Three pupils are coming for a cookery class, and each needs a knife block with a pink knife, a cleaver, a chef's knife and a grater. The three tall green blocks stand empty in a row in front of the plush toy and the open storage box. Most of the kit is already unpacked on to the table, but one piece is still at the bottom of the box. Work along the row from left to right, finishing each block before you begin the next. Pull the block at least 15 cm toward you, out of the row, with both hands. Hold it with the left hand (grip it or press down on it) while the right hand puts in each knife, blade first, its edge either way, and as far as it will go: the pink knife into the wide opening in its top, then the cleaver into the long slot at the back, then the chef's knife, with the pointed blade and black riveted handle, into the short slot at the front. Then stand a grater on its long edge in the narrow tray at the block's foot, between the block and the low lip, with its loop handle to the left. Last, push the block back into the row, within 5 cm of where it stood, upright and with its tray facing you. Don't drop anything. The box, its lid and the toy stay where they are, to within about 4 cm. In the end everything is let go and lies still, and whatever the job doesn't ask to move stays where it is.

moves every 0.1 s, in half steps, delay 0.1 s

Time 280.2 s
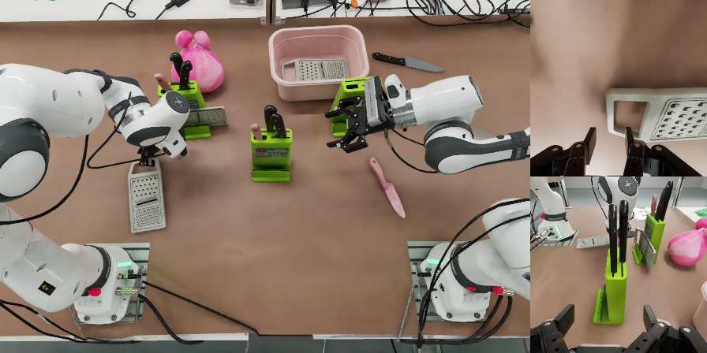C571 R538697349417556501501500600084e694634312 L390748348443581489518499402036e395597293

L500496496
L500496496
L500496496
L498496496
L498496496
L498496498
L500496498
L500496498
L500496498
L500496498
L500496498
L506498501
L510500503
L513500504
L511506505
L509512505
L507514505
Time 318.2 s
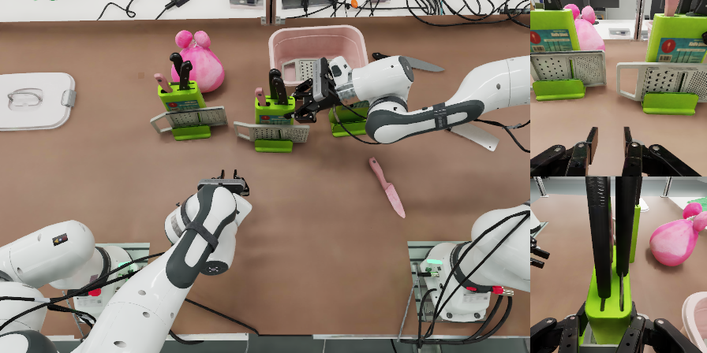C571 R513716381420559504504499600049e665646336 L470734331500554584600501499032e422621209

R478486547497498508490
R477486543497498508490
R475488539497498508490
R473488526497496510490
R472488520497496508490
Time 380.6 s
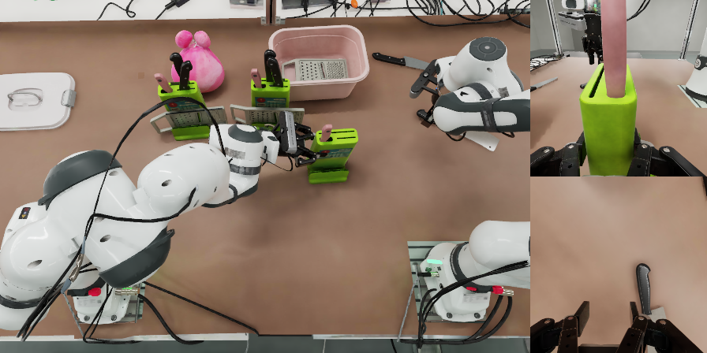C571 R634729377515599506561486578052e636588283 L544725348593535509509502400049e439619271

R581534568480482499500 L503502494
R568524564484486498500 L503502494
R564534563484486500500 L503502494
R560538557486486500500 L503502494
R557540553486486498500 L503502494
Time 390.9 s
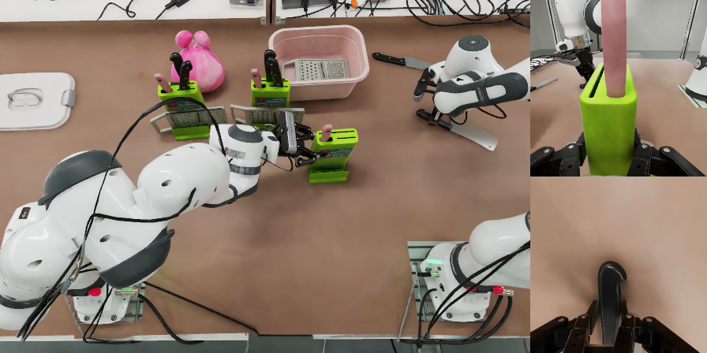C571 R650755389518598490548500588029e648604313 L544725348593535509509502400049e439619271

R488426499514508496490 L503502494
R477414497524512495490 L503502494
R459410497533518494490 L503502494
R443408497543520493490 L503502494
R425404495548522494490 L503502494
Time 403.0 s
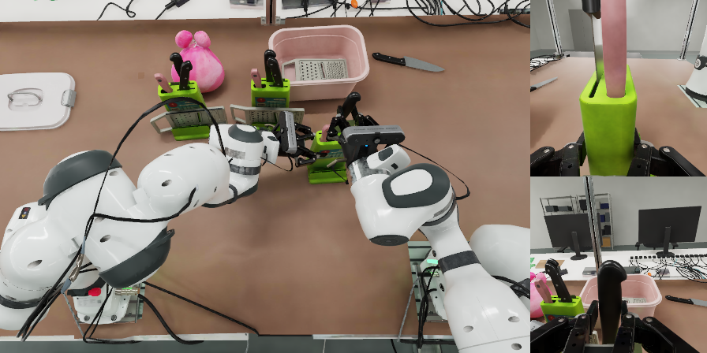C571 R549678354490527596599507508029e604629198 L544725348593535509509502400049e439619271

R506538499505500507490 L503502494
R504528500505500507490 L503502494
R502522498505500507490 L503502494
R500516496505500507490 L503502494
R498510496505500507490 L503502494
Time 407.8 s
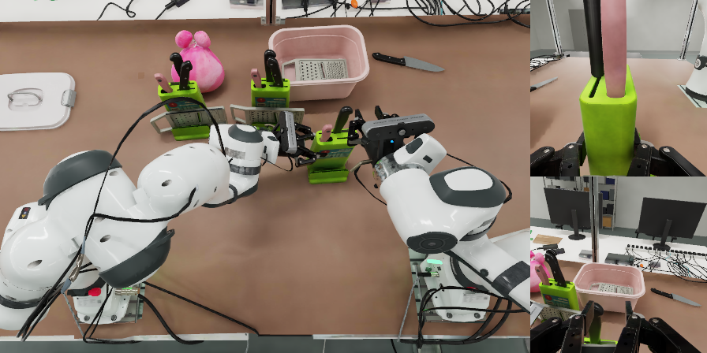C571 R560663350493547588598489514040e642603211 L544725348593535509509502400049e439619271

R512498597471496475510 L503502494
R515502601471496475510 L503502494
R517512605473496475500 L503502494
R517518607473496477500 L503502494
R520524608473496477500 L503502494
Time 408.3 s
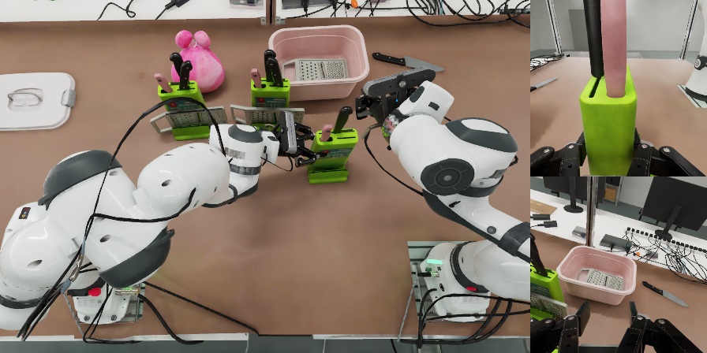C571 R566665364497561579595476522050e641593227 L544725348593535509509502400049e439619271

R511518589480498482500 L503502494
R513522589480498482500 L503502494
R516526593480496482500 L503502494
R525530600479496480500 L503502494
R519522588482498484500 L503502494
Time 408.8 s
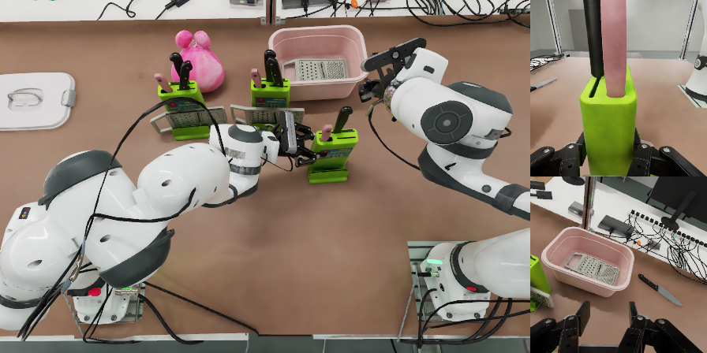C571 R571670375501570571591469529050e638588241 L544725348593535509509502400049e439619271

R522528592482498484500 L503502494
R524532596482498484500 L503502494
R529538603482498482500 L503502494
R524532592484500486500 L503502494
R526536594484498486500 L503502494
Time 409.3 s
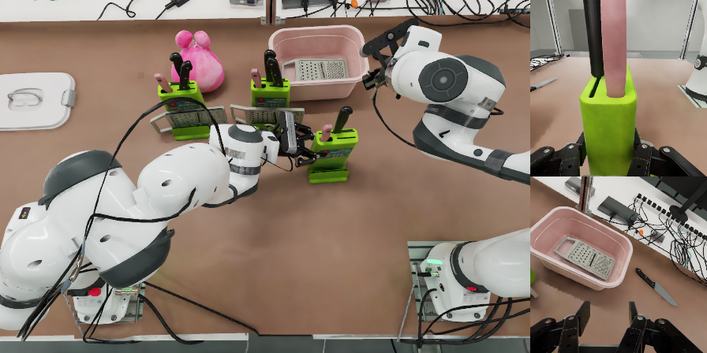C571 R576677386505578563586465537050e635586255 L544725348593535509509502400049e439619271

R530538597484498484500 L503502494
R539542604482496482500 L503502494
R534534593486498486500 L503502494
R536538596486498486500 L503502494
R538542598486498486500 L503502494
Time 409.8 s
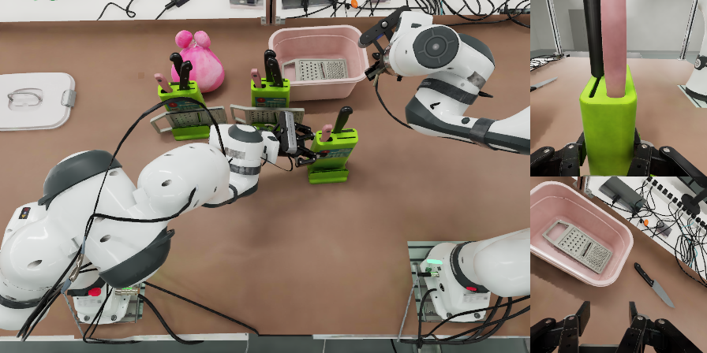C571 R581685397509583555581462545050e632586269 L544725348593535509509502400049e439619271

R545548601484498484500 L503502494
R540538592486500486500 L503502494
R540542594486498486500 L503502494
R542546596484496486500 L503502494
R549552601482496486500 L503502494
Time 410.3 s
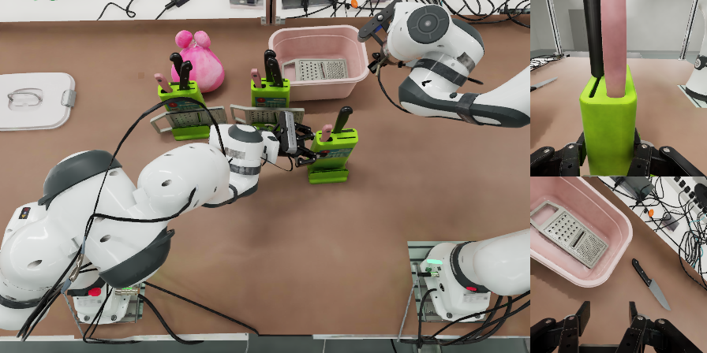C571 R586693407513587547575460553050e629588282 L544725348593535509509502400049e439619271

R544542591486498488500 L503502494
R546546593486498488500 L503502494
R548548593484496488500 L503502494
R553554598482494488500 L503502494
R547544589487496490500 L503502494
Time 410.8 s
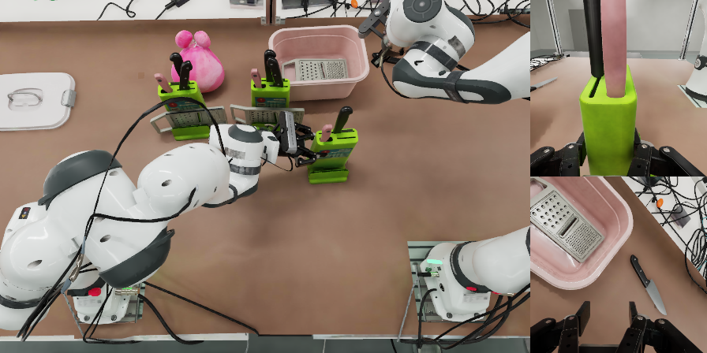C571 R593703419517591538567461563050e627594295 L544725348593535509509502400049e439619271

R550548591487496490500 L503502494
R554552590485494490500 L503502494
R558556594482492488500 L503502494
R551546584485494492500 L503502494
R553550588485494492500 L503502494
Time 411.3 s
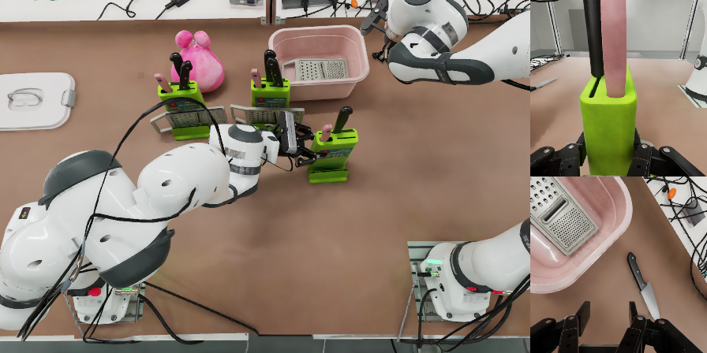C571 R600711428520593531560463571050e627600306 L544725348593535509509502400049e439619271

R555554588483492492500 L503502494
R560560591481490492500 L503502494
R550550580485492494500 L503502494
R553554582483490494500e506578580 L503502494
R554558580481488494500e508586582 L503502494
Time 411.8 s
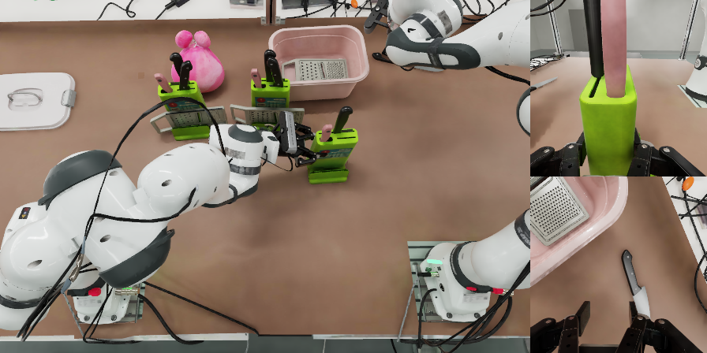C571 R607720437522595524551468580050e628609318 L544725348593535509509502400049e439619271

R561562585479486495500 L503502494
R556550574485492496500 L503502494
R560558575483488496500 L503502494
R563564573479484497500 L503502494
R561564569477482497500 L503502494
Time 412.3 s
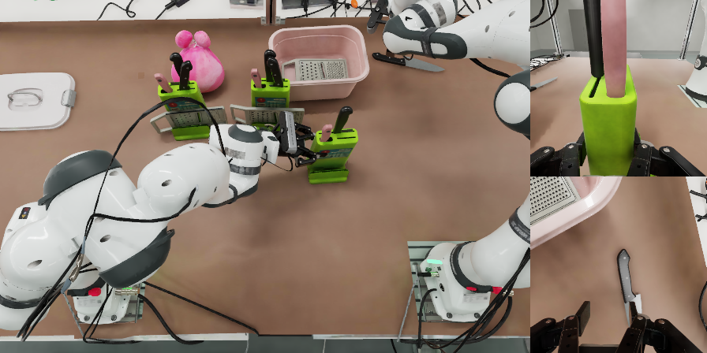C571 R614730446523596514537478590050e628622329 L544725348593535509509502400049e439619271

R557572566480484499500 L503502494
R552574560482486500500 L503502494
R549572550484490500500 L503502494
R541554541490496501500 L503502494
R537546536494500501500 L503502494
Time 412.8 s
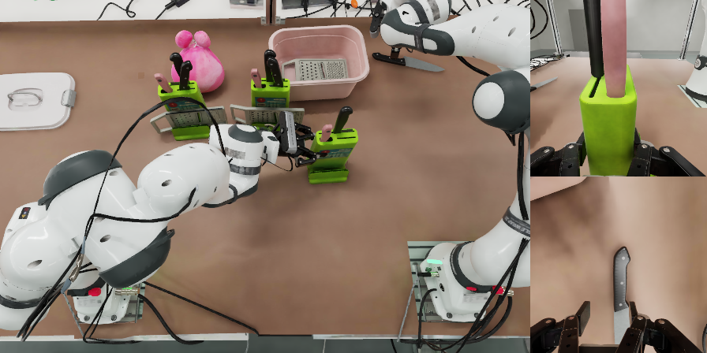C571 R618740452523597507526487596050e629634336 L544725348593535509509502400049e439619271

R534538528496502502500 L503502494
R533534522 L503502494
R535530520496504502500 L503502494
R535528520496506500500 L503502494
R536526518496506500500 L503502494
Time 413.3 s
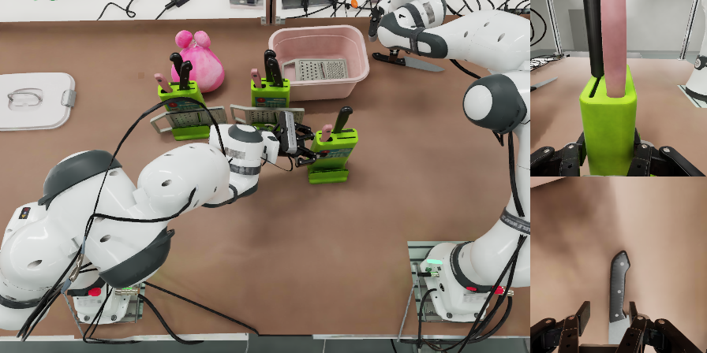C571 R618746453523597506523489597050e629641338 L544725348593535509509502400049e439619271

R534526518498506502500 L503502494
R534528518498508502500 L503502494
R534526516498508502500 L503502494
R532520518500508502500 L503502494
R532516518500508502500 L503502494
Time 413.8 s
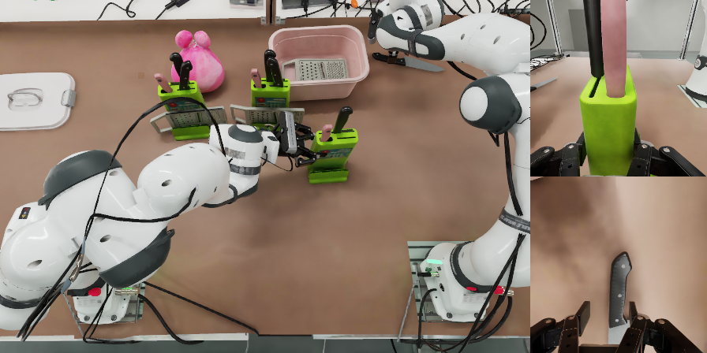C571 R618749453523597505523490597050e629643339 L544725348593535509509502400049e439619271

R532512518500508502500 L503502494
R532510518500508502500 L503502494
R532510516500508502500 L503502494
R532510516500508502500 L503502494
R530508516500506502500 L503502494
R522502515 L503502494
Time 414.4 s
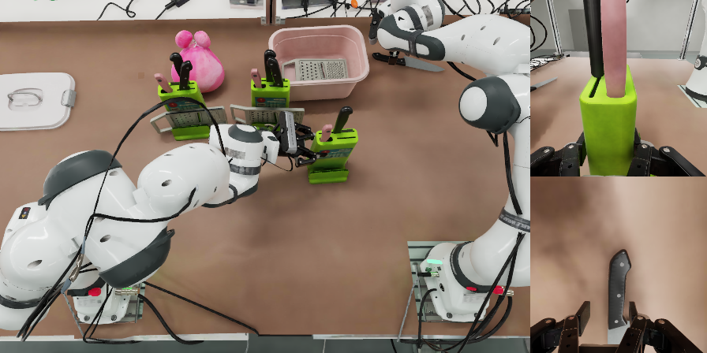C571 R621751454522598503525491596050e630645340 L544725348593535509509502400049e439619271

R512496513 L503502494
R503492508 L503502494
R496492502 L503502494
R496494500 L503502494
L503502494
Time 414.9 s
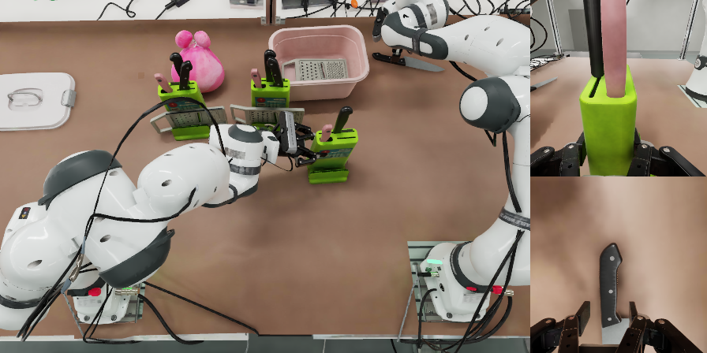C571 R622750456521598504526491596050e631647341 L544725348593535509509502400049e439619271

L503502494
R504498498 L503502494
R504500498 L503502494
R504500498 L503502494
R504500498 L503502494
R504500498 L503502494
R504500498 L503502494
R504500498 L503502494
R502500498 L503502494
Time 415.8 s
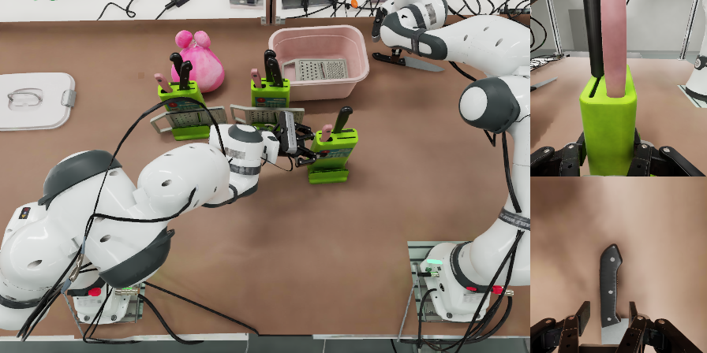C571 R622750456522597504525490596050e631647341 L544725348593535509509502400049e439619271

L503502494
L503502494
L503502494
L503502494
L503502494
L503502494
L503502494
R502500498 L503502494
R503502496500504500500 L503502494
R503506496 L503502494
R502512498 L503502494
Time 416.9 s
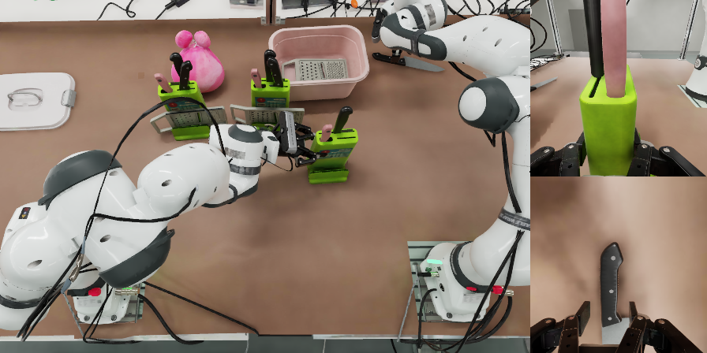C571 R623751455523597504526490596050e631647341 L544725348593535509509502400049e439619271

R500512500 L503502494
R498516500 L503502494
R498520502 L503502494
R497522504 L503502494
R497524508 L503502494
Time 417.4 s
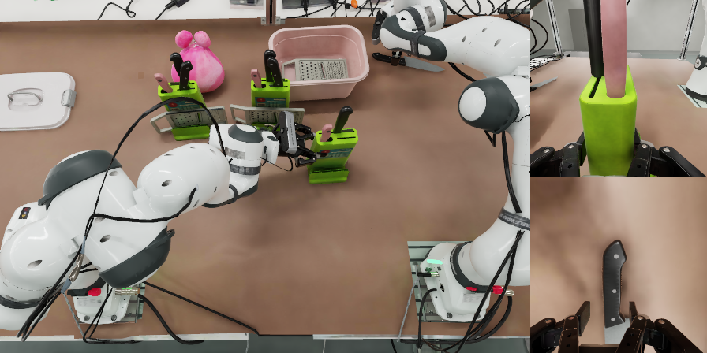C571 R623752454523597502526491596050e631647341 L544725348593535509509502400049e439619271

R495528511 L503502494
R496528513 L503502494
R496522513 L503502494
R496516515 L503502494
R496512515 L503502494
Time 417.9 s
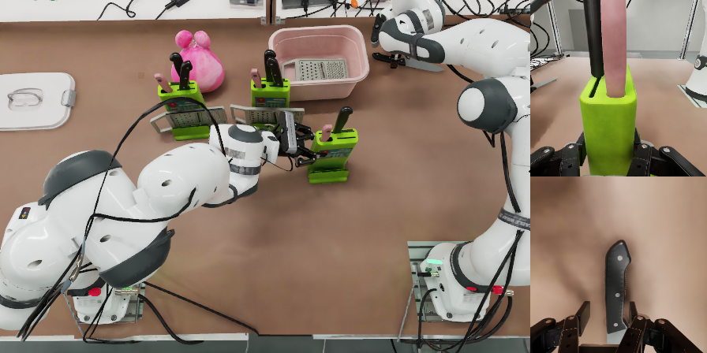C571 R623755453523597502527492596050e631648341 L544725348593535509509502400049e439619271

R496510515 L503502494
R496508515 L503502494
R496508513 L503502494
R497506510 L503502494
R499504510 L503502494
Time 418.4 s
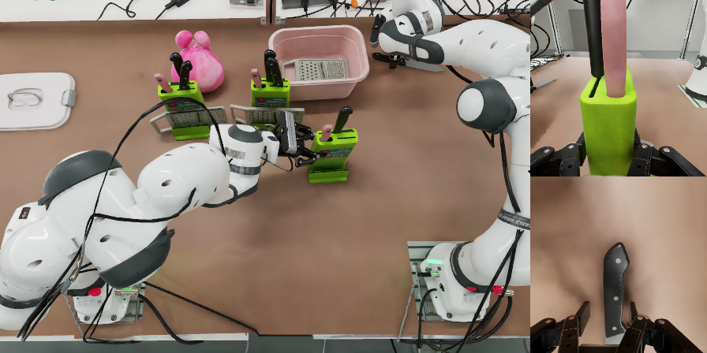C571 R623756454523597503527491596050e631649341 L544725348593535509509502400049e439619271

R499502508 L503502494
R501500506 L503502494
L503502494
L503502494
L503502494
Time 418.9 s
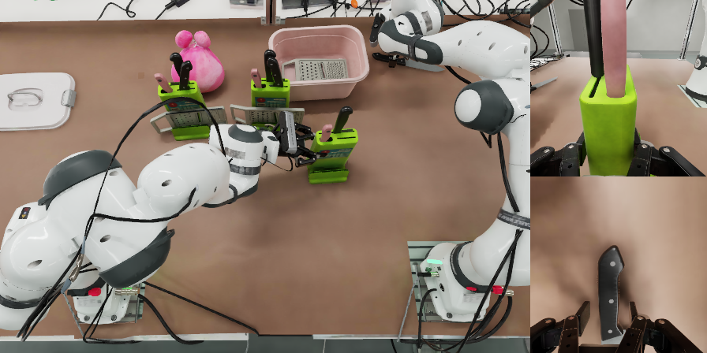C571 R623756456522597504527490596050e631650341 L544725348593535509509502400049e439619271

R501500496 L503502494
R501500496 L503502494
R501500496 L503502494
R501500496 L503502494
R501500496 L503502494
R501500496 L503502494
R501500496 L503502494
R501500496 L503502494
L503502494
L503502494
R500500498500498500460 L503502494
R500500498500498500460 L503502494
R500500498500498500460 L503502494
R500504498500498500467 L503502494
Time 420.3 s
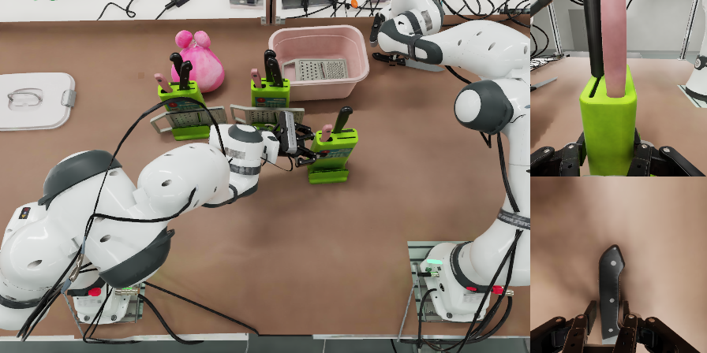C571 R623756455523597504527490596027e631650341 L544725348593535509509502400049e439619271

R500498498500500500474 L503502494
R500498498500500500474 L503502494
R500498498500500500474 L503502494
L503502494
L503502494
L503502494
L503502494
R500490498 L503502494
R500482498 L503502494
R498458496504502501490 L503502494
R495434495506504501490 L503502494
R488404483514512502490 L503502494
R479384474522518501490 L503502494
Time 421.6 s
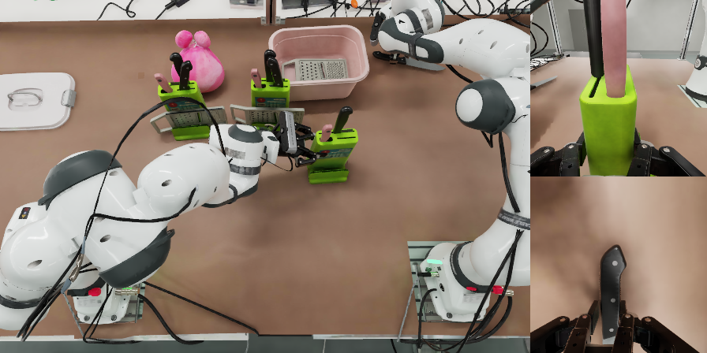C571 R621749456523597506529487595027e630642338 L544725348593535509509502400049e439619271

R468374450532526502490 L503502494
R461372426537530503490 L503502494
R453372401541532505490 L503502494
R451374383541532507490 L503502494
R468406401529522504490 L503502494
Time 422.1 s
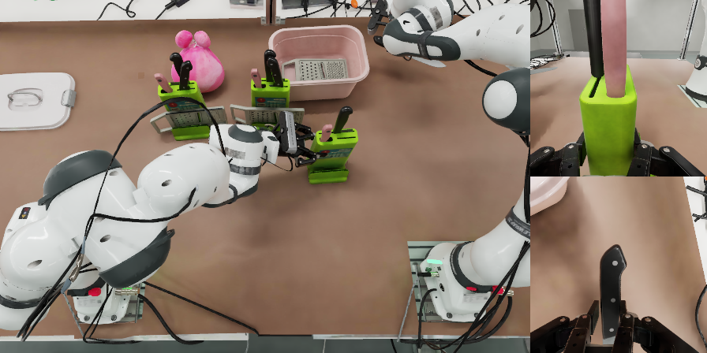C571 R612729447524594525546466582027e628620327 L544725348593535509509502400049e439619271

R467408395529522506490 L503502494
R463404398532522510490 L503502494
R454394391538524513490 L503502494
R449382379540524515490 L503502494
R448374371540522517490 L503502494
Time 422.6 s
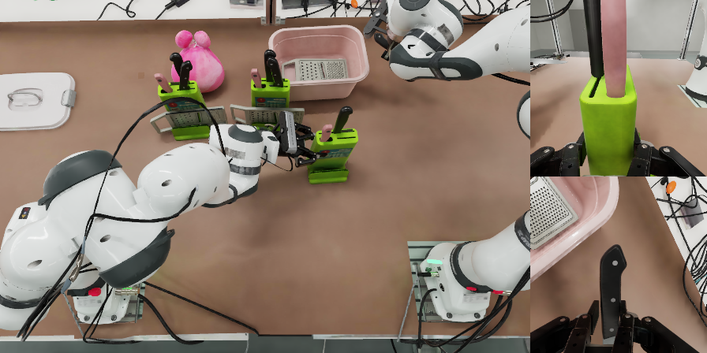C571 R605715433525589539557454568027e627603310 L544725348593535509509502400049e439619271

R463404400528516515490 L503502494
R466406402528514515490 L503502494
R466404402531516518490 L503502494
R457394395535516522490 L503502494
R451386381537516524490 L503502494
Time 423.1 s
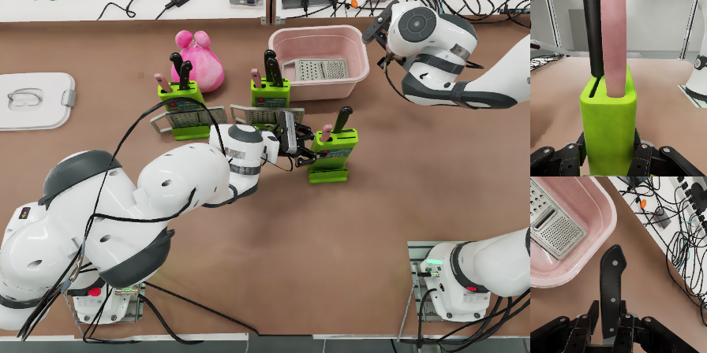C571 R596697414523581554569447550027e629590285 L544725348593535509509502400049e439619271

R448378373537516524490 L503502494
R449378367537514526490 L503502494
R451380365537514526490 L503502494
R457384362537514526490 L503502494
R459386362540516527490 L503502494
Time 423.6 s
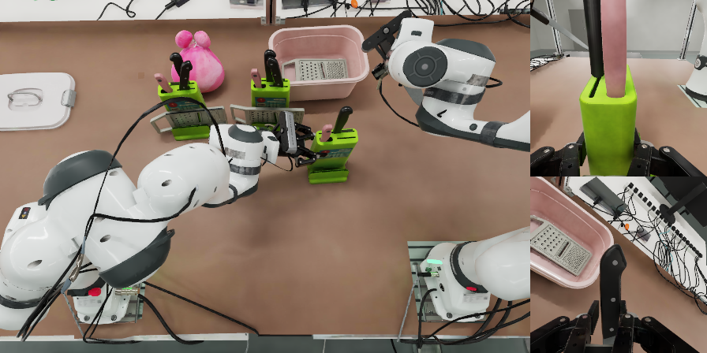C571 R584678392516570569580450532027e636586260 L544725348593535509509502400049e439619271

R459390362540514527490 L503502494
R459392362540514529490 L503502494
R464406375538512528490 L503502494
R470418389533510524490 L503502494
R474430402531508522490 L503502494
